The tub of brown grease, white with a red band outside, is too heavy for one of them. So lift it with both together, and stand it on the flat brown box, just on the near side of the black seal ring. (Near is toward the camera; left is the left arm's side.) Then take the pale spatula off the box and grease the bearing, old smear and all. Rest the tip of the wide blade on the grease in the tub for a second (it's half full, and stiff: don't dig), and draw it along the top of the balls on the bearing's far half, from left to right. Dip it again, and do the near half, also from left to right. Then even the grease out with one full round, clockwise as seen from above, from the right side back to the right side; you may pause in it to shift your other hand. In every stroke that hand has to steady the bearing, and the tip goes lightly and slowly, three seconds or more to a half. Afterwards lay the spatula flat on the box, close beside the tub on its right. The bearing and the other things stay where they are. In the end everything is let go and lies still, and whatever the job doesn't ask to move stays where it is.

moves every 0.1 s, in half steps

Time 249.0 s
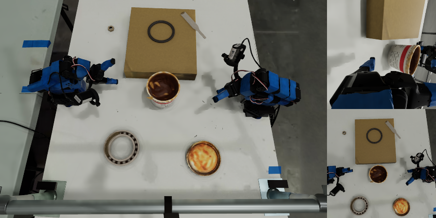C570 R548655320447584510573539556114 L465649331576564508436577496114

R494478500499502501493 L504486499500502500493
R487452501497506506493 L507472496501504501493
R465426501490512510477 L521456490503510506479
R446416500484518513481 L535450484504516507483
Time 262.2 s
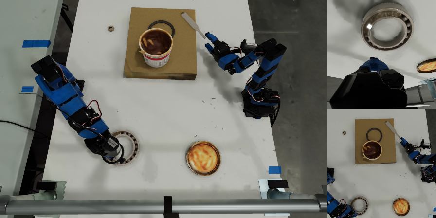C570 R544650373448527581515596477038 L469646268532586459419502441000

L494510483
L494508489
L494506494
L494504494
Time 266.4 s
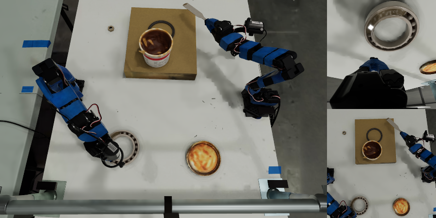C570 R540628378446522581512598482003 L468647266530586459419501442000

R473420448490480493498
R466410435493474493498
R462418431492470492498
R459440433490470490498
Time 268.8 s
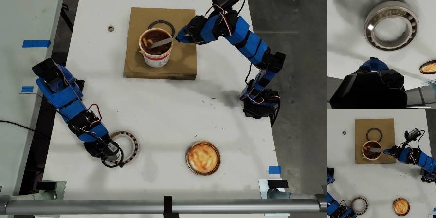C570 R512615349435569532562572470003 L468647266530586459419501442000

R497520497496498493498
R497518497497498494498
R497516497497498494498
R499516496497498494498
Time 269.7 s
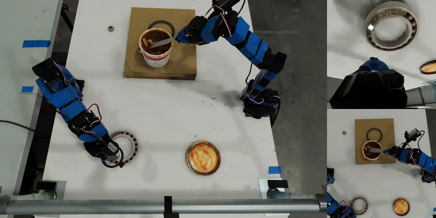C570 R512615349434569532562573470003 L468647266530586459419501442000

R499508499
R499508499
R499508499
R500506500
R500506500
R500504500
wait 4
R504480496501500504498
R508458494504500510498
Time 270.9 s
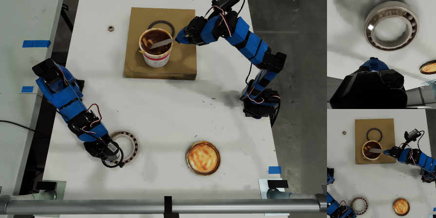C570 R512615348435570531563572470003 L468647266530586459419501442000

R517434492510500518498
R524416490514500528498
R525408489517500534498
R525404472518494538498 L500516500
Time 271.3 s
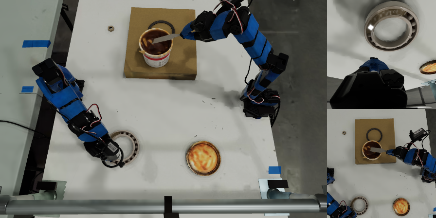C570 R515607346430563533557578473003 L468647266531586459419501442000

R521410456517488540498 L500532500
R520426460514488534498 L499530501
R506456452510482524498 L497536503
R493478436507474518498 L500544500
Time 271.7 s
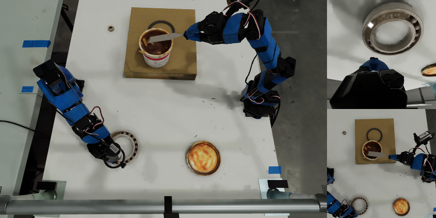C570 R515600337419553527550585483003 L469653266531585458419501442000

R493480439507474518498 L499542501
R499486442507476518498 L499532501
R500498438508472517498 L500526500
R500498441507474516498 L499526501
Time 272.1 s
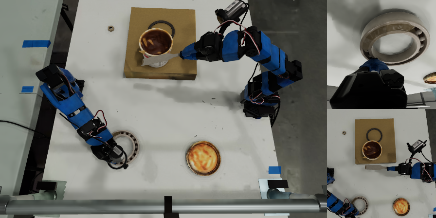C570 R513605325415551512551586495003 L469659265531585458418501442000

R503500443506476517498 L499512501
R503506441507474518498 L497506503
R504508445507474516498 L497508503
R503506446507474516498 L497508503
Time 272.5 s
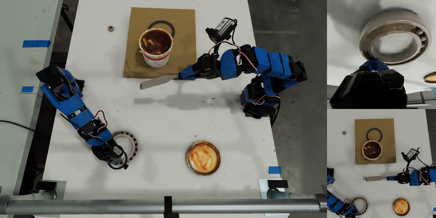C570 R512612313413549499549587507003 L469659265532584457418501442000

R501508445506474517498 L496508504
R501506445506474517498 L497508503
R499508445506474517498 L499506504
R496508442504474518498 L497506503
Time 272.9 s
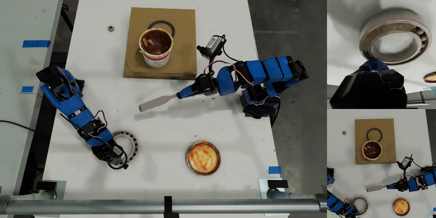C570 R512619302413547484544588519003 L469659265532584457419501442000

R494512441503474517498 L497506503
R479514450500482514498 L499504504
R469510463500488511498 L499504504
R468504473500492511498 L499504501
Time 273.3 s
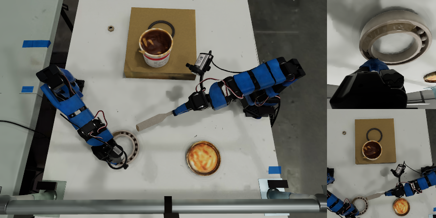C570 R509629293415547475541587526003 L469659265532584456419501442000

R470490479499494516498
R475484483497496517498
R477480486497498514498
R479474490497498514498
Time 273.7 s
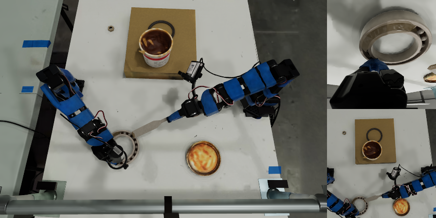C570 R505633290416548473540587528003 L469659265532584456419501442000

R479470493496500516498
R480470494496500516498
R482470496496500516498
R480470494496500516498
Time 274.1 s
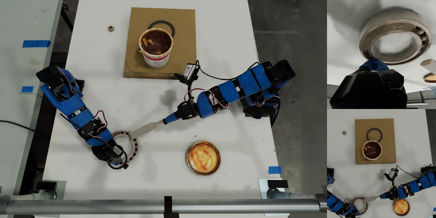C570 R502634289416547473540587528003 L469659265532584456419501442000

R482470496496500516498
R486466497496500516498
R490462499496500516498
R493460499496500516498
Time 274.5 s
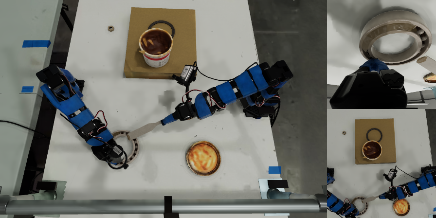C570 R501635288416547473540587528003 L469659265532584456419501442000

R493462499496500516498
R493462499496500516498
R493462499496500516498
R494470500497500511498
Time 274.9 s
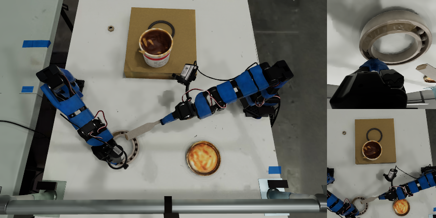C570 R501632288414544473536589528003 L469659265532584456419501442000

R497480500499500507498
R499490499
R499496501
hold
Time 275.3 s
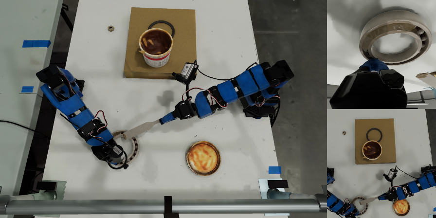C570 R500631288413542472534590527003 L469659265532584456419501442000

hold
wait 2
R489516497
R477532491
R460544486
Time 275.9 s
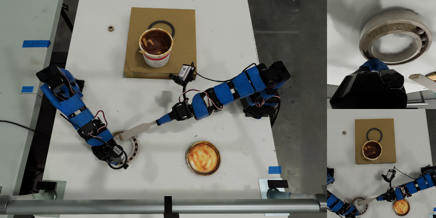C570 R497632287412539472532591526003 L469659265532584456419501442000

R451554484
R458542486
R459538484
R452534483
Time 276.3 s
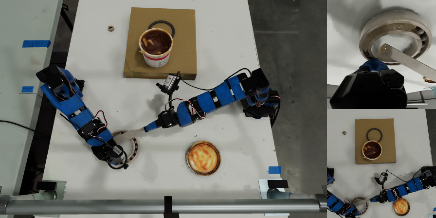C570 R489639284412539472532591526003 L469659265532584456419501442000

R470542487
R492550494
R504538504
R507528513501502496498
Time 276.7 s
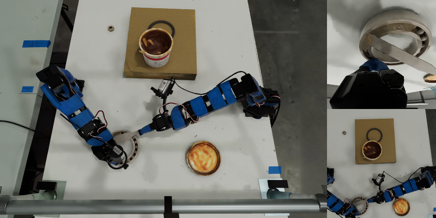C570 R484643283411536472529592526003 L469659265532584456419501442000

R508522517500504494498
R508522520501506493498
R510520521501504493498
R510520524501506493498
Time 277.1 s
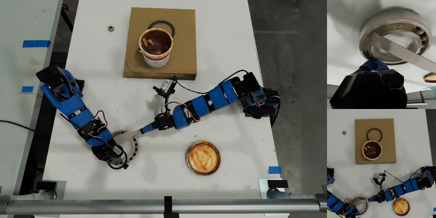C570 R486643284411536472529592525003 L469659265532584456419501442000

R511520525500506492498
R513518524501506493498
R516520524500506492498
R517520523499506490498
